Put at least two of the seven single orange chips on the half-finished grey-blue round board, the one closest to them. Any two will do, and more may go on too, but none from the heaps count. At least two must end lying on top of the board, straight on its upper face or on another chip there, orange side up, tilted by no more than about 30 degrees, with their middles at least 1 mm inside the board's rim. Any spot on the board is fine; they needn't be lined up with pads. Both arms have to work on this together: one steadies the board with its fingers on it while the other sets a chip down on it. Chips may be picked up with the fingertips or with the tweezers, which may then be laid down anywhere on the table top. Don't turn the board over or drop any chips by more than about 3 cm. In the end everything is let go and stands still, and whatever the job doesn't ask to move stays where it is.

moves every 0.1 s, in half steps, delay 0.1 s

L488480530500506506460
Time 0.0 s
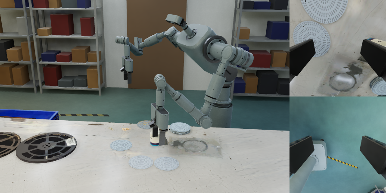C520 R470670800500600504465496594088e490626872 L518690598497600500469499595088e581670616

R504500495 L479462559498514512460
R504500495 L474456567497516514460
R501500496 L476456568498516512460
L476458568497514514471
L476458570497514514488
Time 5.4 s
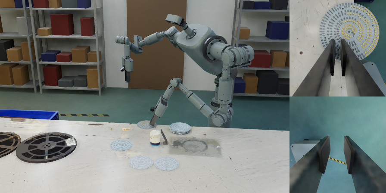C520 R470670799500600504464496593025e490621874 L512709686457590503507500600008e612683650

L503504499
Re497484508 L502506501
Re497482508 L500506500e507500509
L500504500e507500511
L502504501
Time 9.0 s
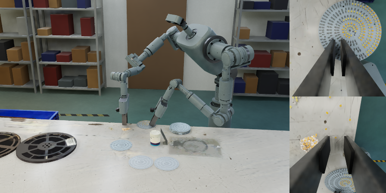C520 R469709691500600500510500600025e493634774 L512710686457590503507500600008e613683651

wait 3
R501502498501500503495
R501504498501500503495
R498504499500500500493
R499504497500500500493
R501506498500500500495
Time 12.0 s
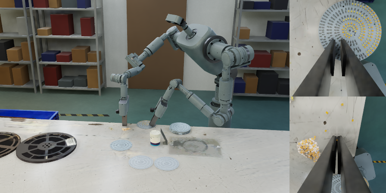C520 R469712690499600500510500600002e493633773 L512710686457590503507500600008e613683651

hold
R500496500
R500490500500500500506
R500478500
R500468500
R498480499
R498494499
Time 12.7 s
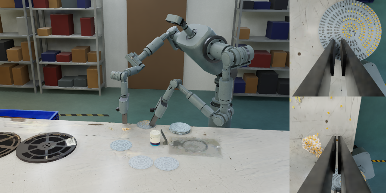C520 R469707690499600500509500600002e493633774 L512710686457590503507500600008e613683651

hold
hold
R532506499e507514505
R608512500e523544512
R663514506e538564518
R637510508e534552512
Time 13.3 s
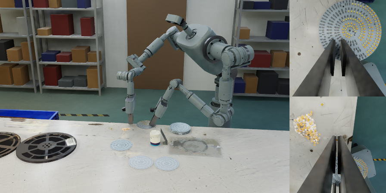C520 R489709691499600500511500599002e495638776 L512710686457590503507500600008e613683651

R557506505e516522503
R511500500
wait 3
R500502500
R500504500
R500506500
R500506500
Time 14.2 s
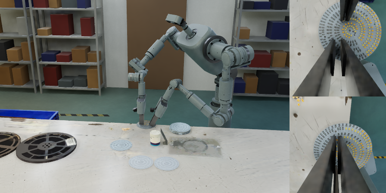C520 R497710691499600500510500600002e498643777 L512710686457590503507500600008e613683651

R500504500
R500504500
R499504502
R502504501
R502504501
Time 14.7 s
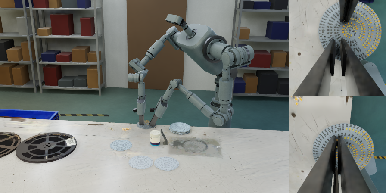C520 R497711691500600500510500600002e499643777 L512710686457590503507500600008e613683651

hold
R500502500e494492498
R500504500e492490497
hold
hold
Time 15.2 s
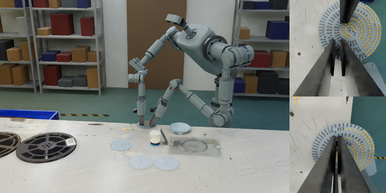C520 R497712691499600500509500600002e498643777 L512710686457590503507500600008e613683651

hold
hold
hold
R500500500500500500514
R500500500500500500510
hold
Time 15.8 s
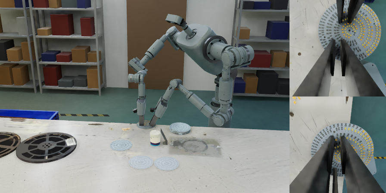C520 R497712691499600500509500600013e498643777 L512710686457590503507500600008e613683651

hold
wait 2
R500494500
R500490500
R500478500
R500468500
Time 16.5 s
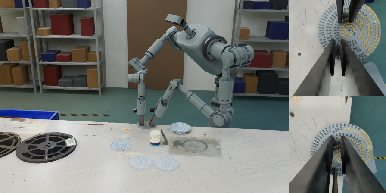C520 R497710691499600501509500600013e497642777 L512710686457590503507500600008e613683651

R499480497
R498496499
hold
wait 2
R479502499e496494501
R427508504500504500500e484482503
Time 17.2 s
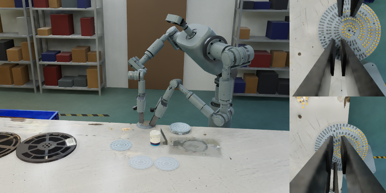C520 R495707691500600500509500600013e495639777 L512710686457590503507500600008e613683651

R372512514502508501500e470470506
R347512525502508501500e465462509
R360508529500508500500e469464510
R409504525500506500500e478476507
R464498511e490490503
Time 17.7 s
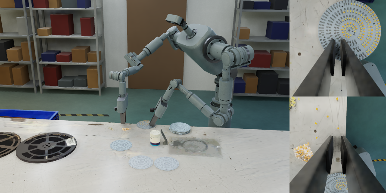C520 R462710697499600501515499599013e490633779 L512710686457590503507500600008e613683651

R493498502
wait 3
R503502499
R503504499
R501504498
R501504498
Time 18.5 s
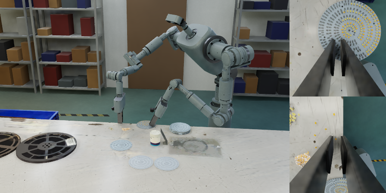C520 R461710697499600501516499599013e489632779 L512710686457590503507500600008e613683651

R501504498
R501504498
R503504499
R503504499
R500504500
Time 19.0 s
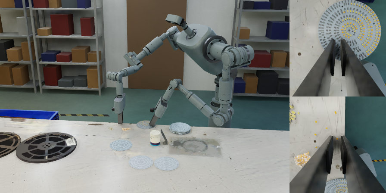C520 R462711697499600501516499599013e489633779 L512710686457590503507500600008e613683651

R500504500
R500504500
R500504500
R500504500
R500504500
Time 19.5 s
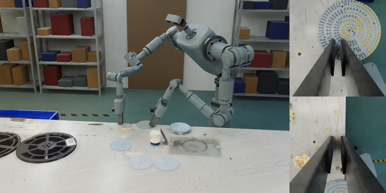C520 R462712697499600501516499599013e489633779 L512710686457590503507500600008e613683651

R500504500
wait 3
R500498500
R499496502
hold
R500502500500500500495
R500502500500500500495
R500500500500500500495
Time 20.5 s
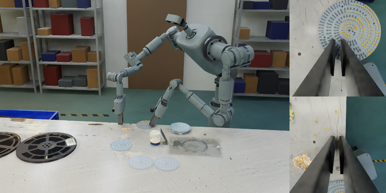C520 R462712696499600501516500599006e489633778 L512710686457590503507500600008e613683651

R500500500500500500495
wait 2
R500496500
R500490500500500500506
R500478500
R500468500
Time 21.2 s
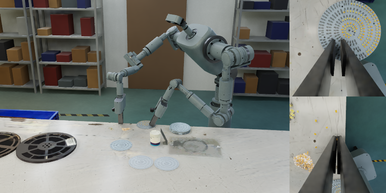C520 R462710696500600501515499599001e489632778 L512710686457590503507500600008e613683651

R498480499
R498496499
hold
hold
R544506484e514512490
R641516450e545536467
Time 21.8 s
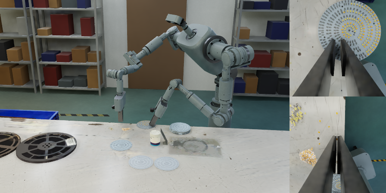C520 R465708696499600501516499599001e491633777 L512710686457590503507500600008e613683651

R711516430e570550450
R676506445e561538458
R578502477e528516480
R515500495
hold
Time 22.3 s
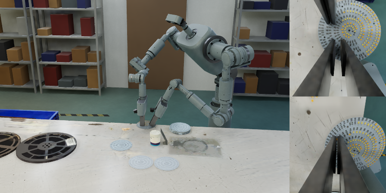C520 R498710684499600500515500599001e500640771 L512710686457590503507500600008e613683651

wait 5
R500502500
R500504500
R500504500
R500504500
R500506500
R500506500
R500504500
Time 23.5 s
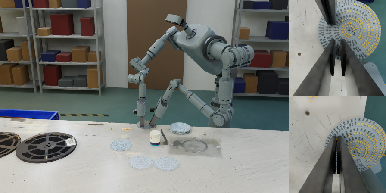C520 R497711684499600500515500599001e500640771 L512710686457590503507500600008e613683651

R500504500
hold
R500502500e492494504
R500504500e490494503
R499504502
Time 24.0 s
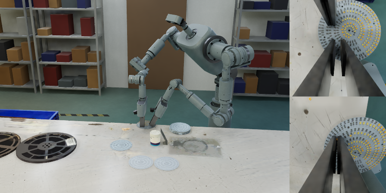C520 R497711684499600500515500599001e500640771 L512710686457590503507500600008e613683651

hold
hold
R500500500
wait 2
R500500500500500500514
R500500500500500500511
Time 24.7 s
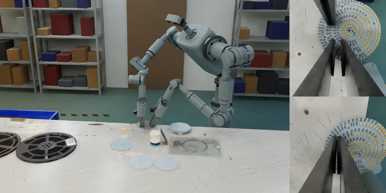C520 R497712684499600501515500599010e500639771 L511710686457590503507500600008e613683651

hold
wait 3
R500494500
R500490500
R500480500
R500468500
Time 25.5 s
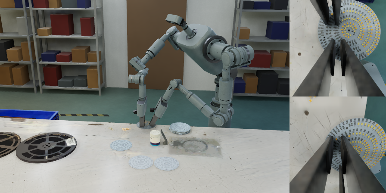C520 R497710685499600501515499599013e499639771 L511710686457590503507500600008e613683651

R499480497
R499496497
hold
hold
R497490508500500500538 L502500501
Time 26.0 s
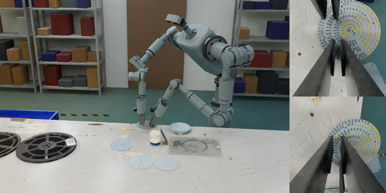C520 R497707684499600501515500599013e498638771 L511710686457590503507500600008e613683651

R492482516500500500538 L502498501
R490480516500500500520 L500496500
R494486511
R492486510 L500494500
R490482516 L500490500
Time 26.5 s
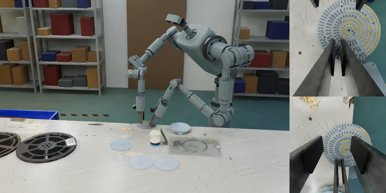C520 R496703688499600501515499599051e496637773 L512710686458591502507501600008e613683652

R490480518 L500488500
R490480516 L500488500
R490482516 L499490502
R495490509 L499494502
R489476519e479486518 L500474500499500496540
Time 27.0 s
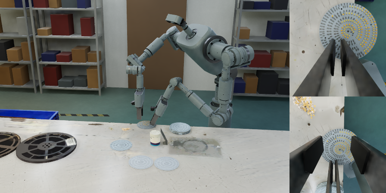C520 R494698692499600501515499599051e492636777 L512707686458591502507501600008e610683654

R481456536e468480531 L501452498500500489540
R477458534 L497448501500500487524
R482466528 L495450502500500487500
R490482516 L495470502e455488501
R497496503 L495492502e482498485
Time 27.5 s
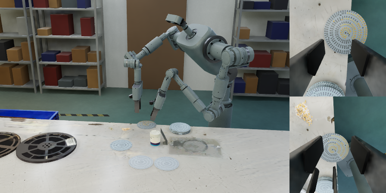C520 R490689699499600501515499599051e488633782 L512695686467594502507500600049e600680659

hold
hold
hold
hold
hold
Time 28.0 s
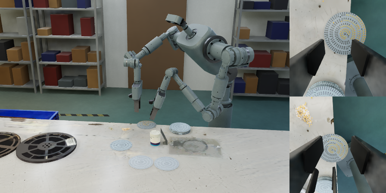C520 R490689699499600501515499599051e487633782 L513696686467594502507500600049e598679658

hold
hold
hold
hold
hold
